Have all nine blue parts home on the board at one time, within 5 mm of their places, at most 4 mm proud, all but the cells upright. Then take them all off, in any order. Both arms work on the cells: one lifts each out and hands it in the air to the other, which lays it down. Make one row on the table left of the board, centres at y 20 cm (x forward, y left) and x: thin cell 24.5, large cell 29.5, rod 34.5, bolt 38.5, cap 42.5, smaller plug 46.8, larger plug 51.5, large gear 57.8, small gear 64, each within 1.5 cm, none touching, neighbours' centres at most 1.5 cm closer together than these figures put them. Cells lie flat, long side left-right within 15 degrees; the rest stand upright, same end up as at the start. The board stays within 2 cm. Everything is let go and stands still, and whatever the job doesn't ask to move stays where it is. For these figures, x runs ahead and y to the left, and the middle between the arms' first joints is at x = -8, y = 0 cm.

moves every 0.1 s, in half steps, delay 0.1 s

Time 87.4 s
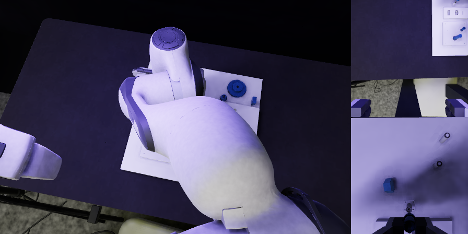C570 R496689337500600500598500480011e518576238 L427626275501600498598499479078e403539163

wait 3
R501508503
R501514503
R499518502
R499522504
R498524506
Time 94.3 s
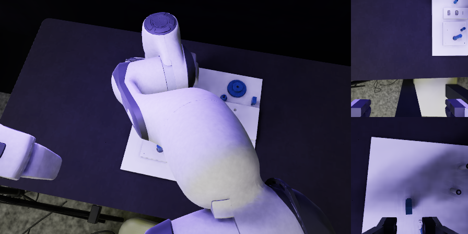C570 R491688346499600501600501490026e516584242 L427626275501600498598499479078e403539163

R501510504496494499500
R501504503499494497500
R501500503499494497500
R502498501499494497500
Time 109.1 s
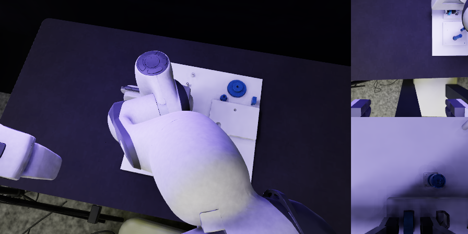C570 R487697328500600500598500480022e514575237 L427626275501600498598499479078e403539163

R500488500
R501476496
R508448496
R516418495
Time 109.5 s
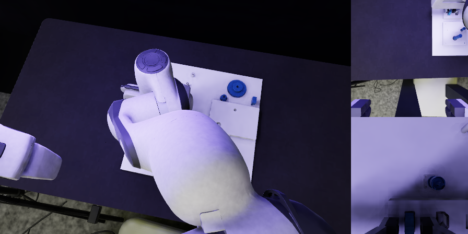C570 R487696328500600500598500480022e514575237 L427626275501600498598499479078e403539163

R547424496
R576442497
R600468494
R612488491497502501508
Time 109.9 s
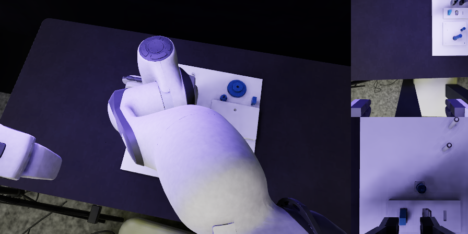C570 R492687331501600501598500481022e517571235 L427626275501600498598499479078e403539163

R610496488497502501508
R604496488499502502505
R599492491
R595490492
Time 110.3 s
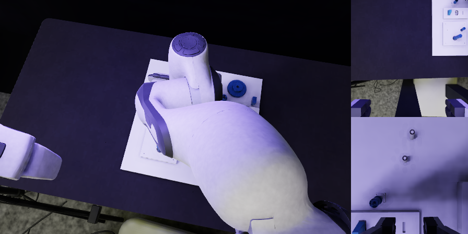C570 R509687332501600500598499480029e523570236 L427626275501600498598499479078e403539163

R595490492
R597490492
R597490492
R596490494
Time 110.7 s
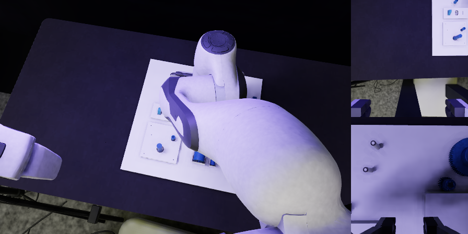C570 R524687333501600500598499481029e529570236 L427626275501600498598499479078e403539163

R565490493
R564490495
R570490499
R583490503
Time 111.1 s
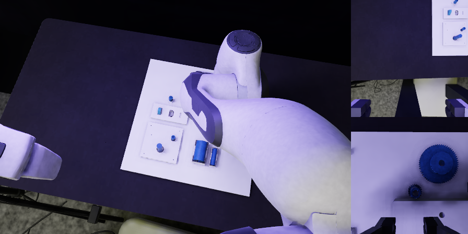C570 R535687334501600499598499480029e533570236 L427626275501600498598499479078e403539163

R595492504
R594494506
R582498507
R561500506
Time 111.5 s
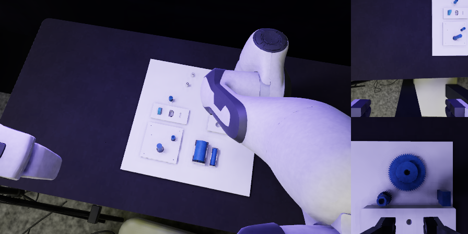C570 R548686334501600500598499481029e538570236 L427626275501600498598499479078e403539163

R546506508
R536510507
R531512508
R527512506
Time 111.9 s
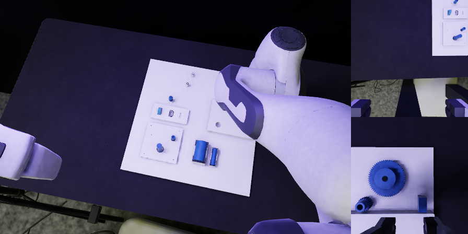C570 R557686335501600500598499481029e542571236 L427626275501600498598499479078e403539163

R526510504
R524508503
R518512503
R514516502
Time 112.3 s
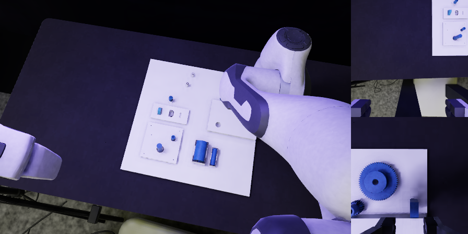C570 R560687335501600500598499481029e543572237 L427626275501600498598499479078e403539163

R511520504
R510516503
R508512502
R508506502
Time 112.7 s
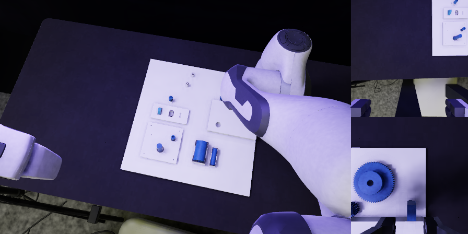C570 R561689335501600500598499481029e544573237 L427626275501600498598499479078e403539163

R508504502
R508502502
R508502502
R506502502
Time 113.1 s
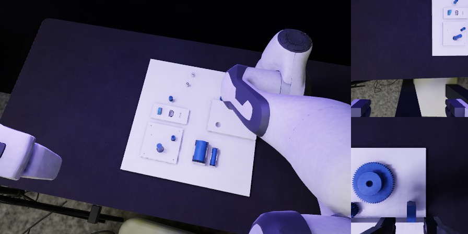C570 R561689336501600500598499480029e544574237 L427626275501600498598499479078e403539163

R504504501
R501504503
hold
hold
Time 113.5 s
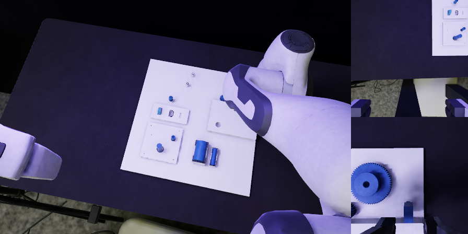C570 R562689336500600500598500480029e544574238 L427626275501600498598499479078e403539163

hold
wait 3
R498510499
R498520499
R498526499
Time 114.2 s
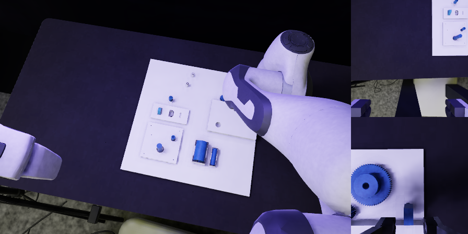C570 R562690336500600500598500480029e545574238 L427626275501600498598499479078e403539163

R498528499
R497526501
R497522501
R499520502
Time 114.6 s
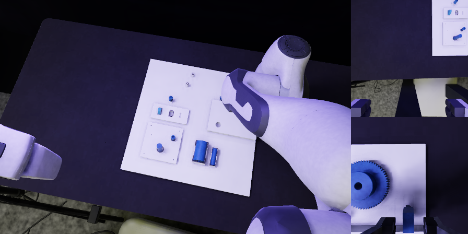C570 R562694335500600500598500480029e545576239 L427626275501600498598499479078e403539163

R499518504
R499512504
R499506502
hold
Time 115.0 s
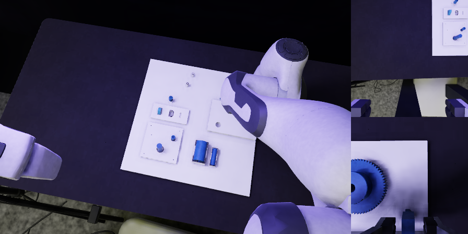C570 R562696336500600500598500480029e545578240 L427626275501600498598499479078e403539163

hold
hold
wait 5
R498500499498500499472
R498500499498500499472
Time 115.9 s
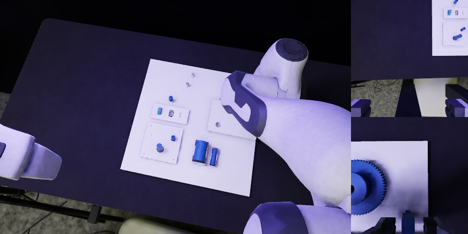C570 R562697336500600500598500480029e545578240 L427626275501600498598499479078e403539163

R498500499498500499487
R498500499498500499489
R498500499498500499489
R498500499498500499489
R500502500
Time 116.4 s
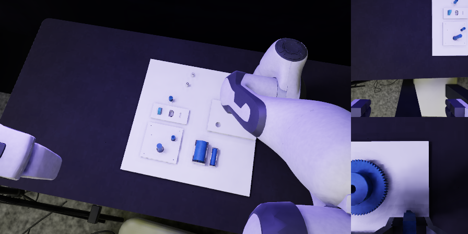C570 R562696336500600500598500480011e545578240 L427626275501600498598499479078e403539163

R500504500
R502504501
R502504501
R502504501
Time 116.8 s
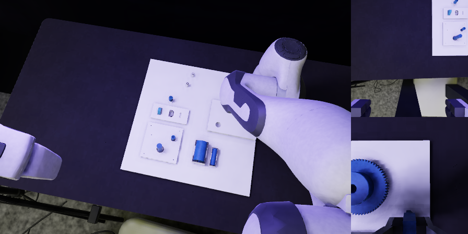C570 R562697336500600500598500480011e545578240 L427626275501600498598499479078e403539163

R503504499
R503504499
R503504499
R503504499
R503504499
R503504499
R503504499
R503504499
R503490499
R501474498
R489438495
R476402490
R446406485
R419420477
R399448467
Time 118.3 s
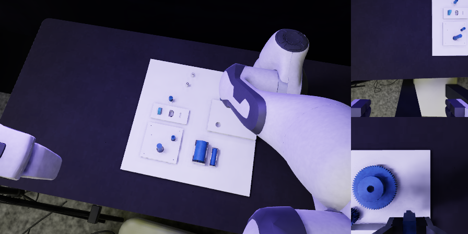C570 R559689337500600500598500480011e543575239 L427626275501600498598499479078e403539163

R419470464
R421478463
R423478465
R416476468
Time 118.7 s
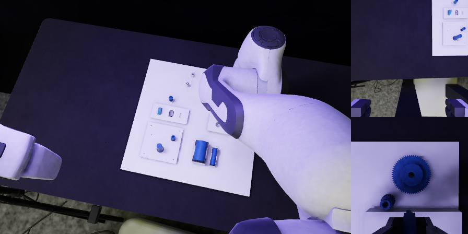C570 R545687335500600499598500480011e537571237 L427626275501600498598499479078e403539163

R432474470
R426472469
R422472469
R412472466
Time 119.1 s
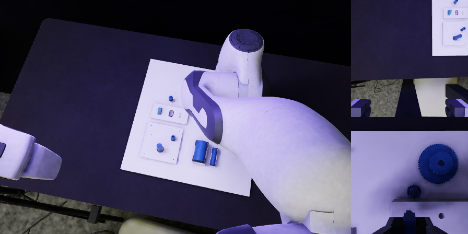C570 R534688334500600498598500480011e533570236 L427626275501600498598499479078e403539163

R430472470
R425472470
R423472470
R413472469
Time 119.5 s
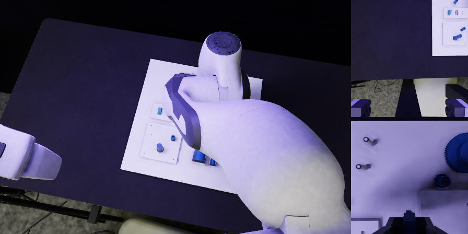C570 R523688332500600498598499480011e528569236 L427626275501600498598499479078e403539163

R430474470
R426474469
R428474469
R429474472
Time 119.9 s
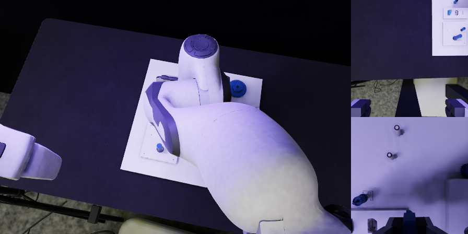C570 R511688330500600498598500480011e523569235 L427626275501600498598499479078e403539163

R437472472
R447480475
R461486477
R471492478
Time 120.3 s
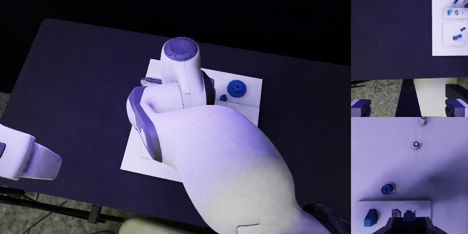C570 R501688328500600498598500480011e520569234 L427626275501600498598499479078e403539163

R477496480
R480496483
R481496486
R485500489
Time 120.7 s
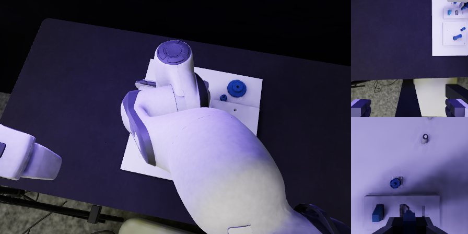C570 R498689327500600498598500479011e518569234 L427626275501600498598499479078e403539163

R488504490
R490508491
R492504491
R494498492
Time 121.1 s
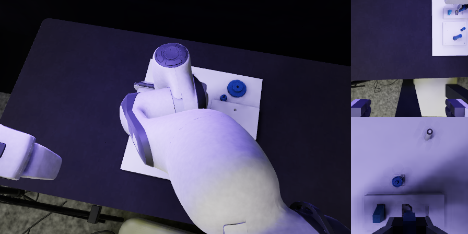C570 R497691326500600498598500479011e518570235 L427626275501600498598499479078e403539163

R494492494
R494488494
R493486496
R494486494
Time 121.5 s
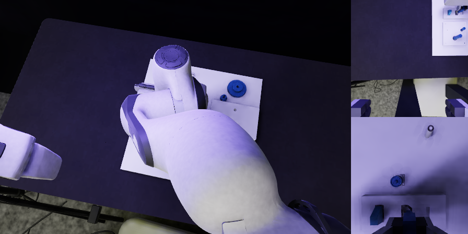C570 R497692326500600498598500479011e518570235 L427626275501600498598499479078e403539163

R494488494
R497488491
R503488490
R507488492
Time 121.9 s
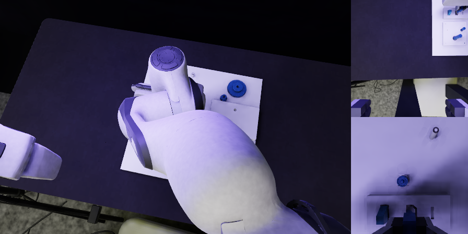C570 R496691326501600500598499480011e518570235 L427626275501600498598499479078e403539163

R506490494
R503494497
hold
hold
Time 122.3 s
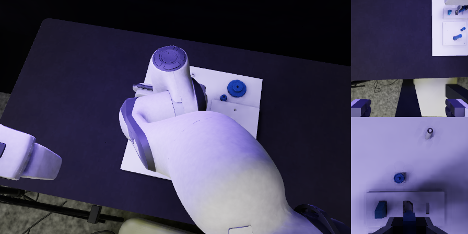C570 R497690325500600500598500480011e519568234 L427626275501600498598499479078e403539163

R497506501
R499504502
R499504504
R501504504
R501504504
R501504504
R501504504
R501504504
R501504504
R501504504
R501504504
R501504504
R501502504
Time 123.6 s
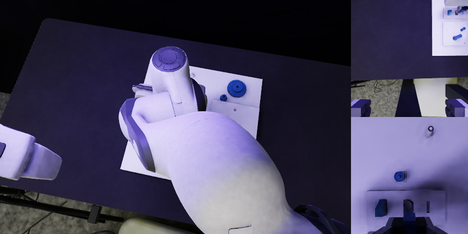C570 R497690325500600499598500480011e519568234 L427626275501600498598499479078e403539163

R501502504
R501500504
hold
hold
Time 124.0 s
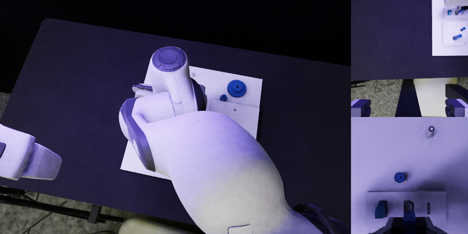C570 R496690325500600500598500480011e519568234 L427626275501600498598499479078e403539163

hold
R500506500
R501512498
R500516500
R500518500
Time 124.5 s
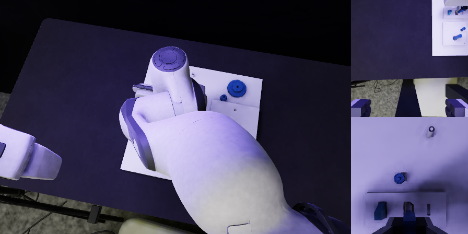C570 R497691325500600500598500480011e519569234 L427626275501600498598499479078e403539163

R500516500
R499514502
R499512502
R499510502
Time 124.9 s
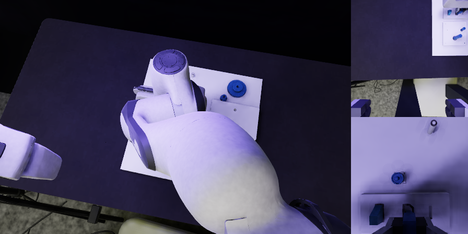C570 R497693325500600499598500480011e518570235 L427626275501600498598499479078e403539163

R499508502
R500506500
R499504502
R499502502
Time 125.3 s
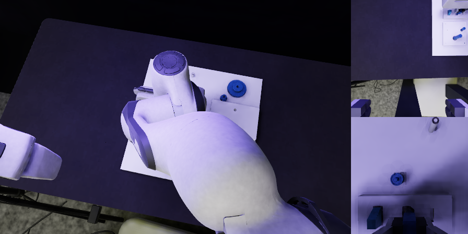C570 R497695326500600499598500480011e518571236 L427626275501600498598499479078e403539163

R499504504
R498504506
R498504506
R498506506
R499504504
R499502504
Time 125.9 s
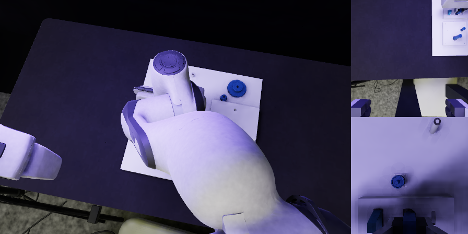C570 R496695326500600500598500480011e518572236 L427626275501600498598499479078e403539163

hold
hold
R499498504
R499498504
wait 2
R497504501
R499510497
R499510497
R499514496
R500518492
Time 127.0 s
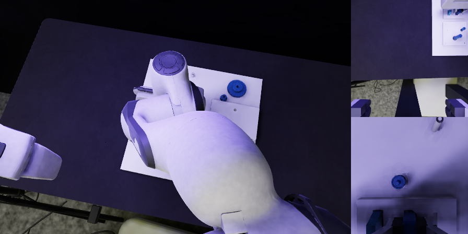C570 R496696326500600499598500480011e518573237 L427626275501600498598499479078e403539163

R500516492
R500514492
R500508492
R500508492
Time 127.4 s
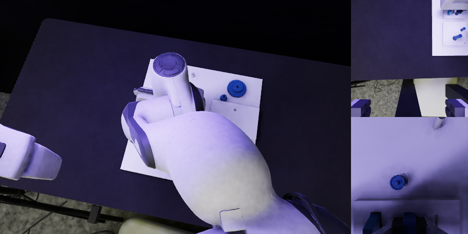C570 R496697326500600500598500480011e518573237 L427626275501600498598499479078e403539163

R500508492
R500508492
R500508492
R500508492
R500508492
R501504496
R500498500
R500498500502500501514
R500498500502500501513
R500498500502500501513
hold
R501498496
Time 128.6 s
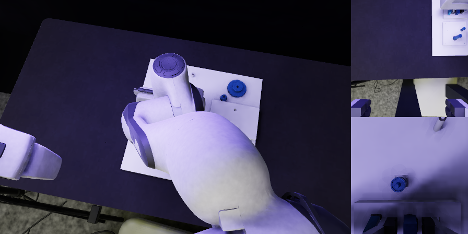C570 R496698327500600501598500480024e518574237 L427626275501600498598499479078e403539163

R501496496
R501496496
R501496496
R500482494
R501468490
R513438493
R523410494
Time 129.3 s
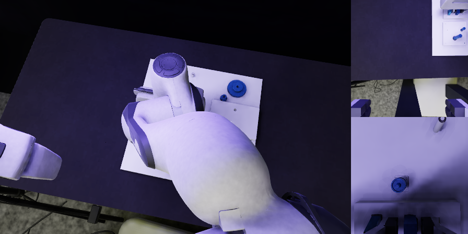C570 R496697327500600501598500480023e518573237 L427626275501600498598499479078e403539163

R552422501496500499511
R576442505496500501511
R594470508496502501507
R575490502
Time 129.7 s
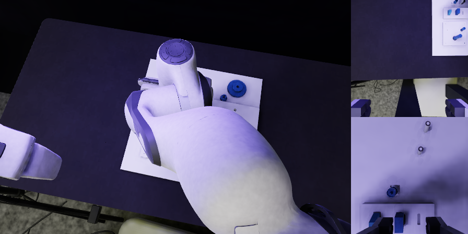C570 R501687330501600502598499481034e520569234 L427626275501600498598499479078e403539163

R574498504495502503500
R570500509495500503500
R576500517
R560500517
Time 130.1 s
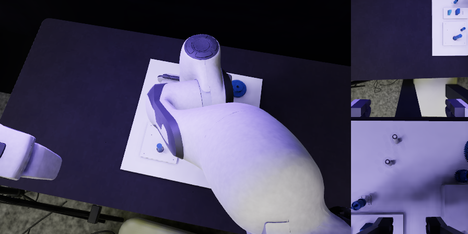C570 R515686332502600502598498480034e525568235 L427626275501600498598499479078e403539163

R564500522496502505500
R563504526496502505500
R564504528496502505500
R554506527496502505500
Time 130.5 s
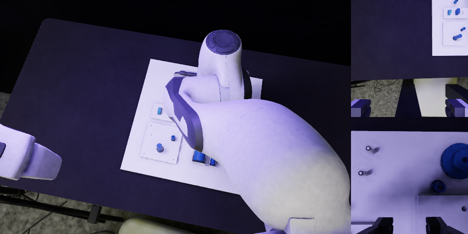C570 R526686334502600502598498480034e529569235 L427626275501600498598499479078e403539163

R545508524496502505500
R535510521496502505500
R528510519496502505500
R522510515496502505500
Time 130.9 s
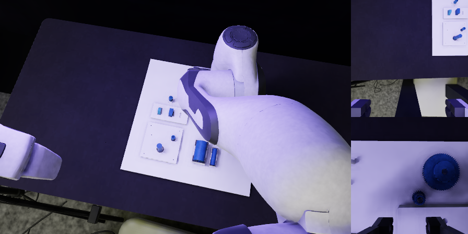C570 R534686337503600501598498480034e533571237 L427626275501600498598499479078e403539163

R519508514496502505500
R517506512498502506500
R513510510498502506500
R510514509498502506500
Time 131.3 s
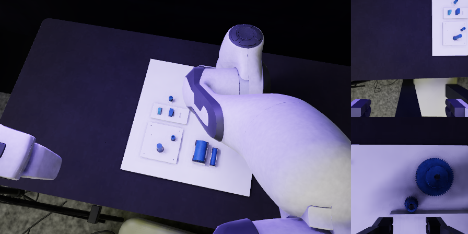C570 R537687338503600501598497480034e534573238 L427626275501600498598499479078e403539163

R506520508498502506500
R501516509498502506500
R500512508498502506500
R500506508498502506500
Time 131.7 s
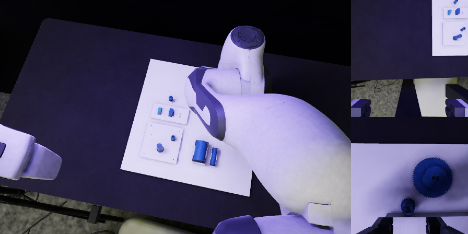C570 R539689338503600501598497480034e534574238 L427626275501600498598499479078e403539163

R500504508498502506500
R500502508498502506500
R500502508498502506500
R498502506498502506500
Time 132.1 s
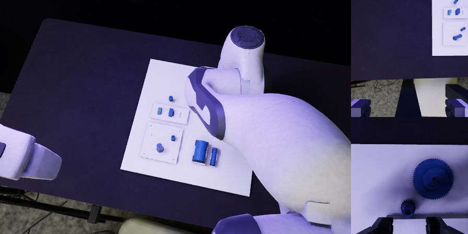C570 R539689339503600501598497480034e534574239 L427626275501600498598499479078e403539163

R497502503498502506500
R496502501
R494500500
R494500500
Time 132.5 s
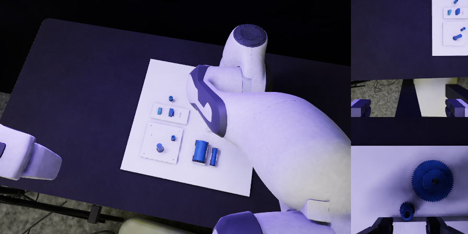C570 R539690339501600500598499480034e535575239 L427626275501600498598499479078e403539163

R496498499
hold
hold
hold
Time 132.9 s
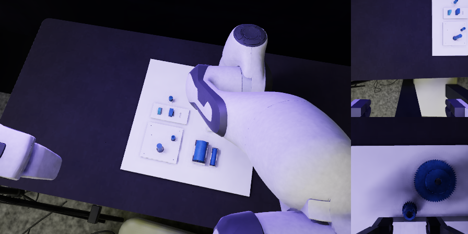C570 R538690340500600500598500480034e535575239 L427626275501600498598499479078e403539163

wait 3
R499512497
R499522497
R499528497
R500530500
R501530504
R500526506
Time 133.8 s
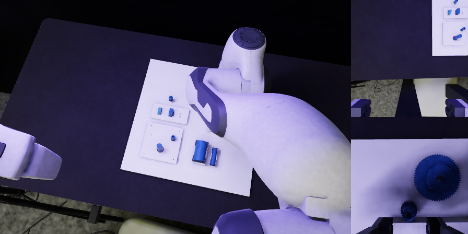C570 R538693338500600498598500480034e535577240 L427626275501600498598499479078e403539163

R501524509
R501522509
R501516511
R501512511
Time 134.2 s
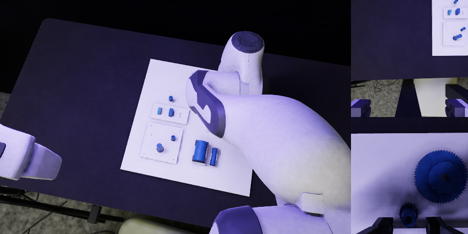C570 R538695338500600498598500480034e535578241 L427626275501600498598499479078e403539163

R501508511
R501506509
R501504509
R500504506
